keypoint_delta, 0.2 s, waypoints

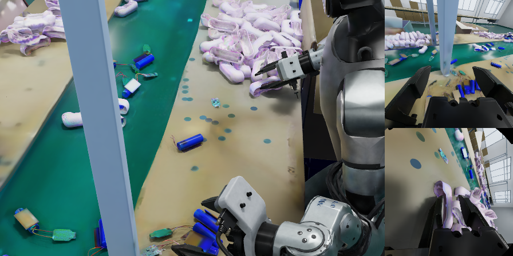R 171 691 1104, -86 49 14, -33 -74 59, 29. L 3 554 503, -83 27 50, 49 -9 87, 82. Camera 721, 0 60 80, 100 0 0

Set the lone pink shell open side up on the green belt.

R500500500497492506504507494 L500500500
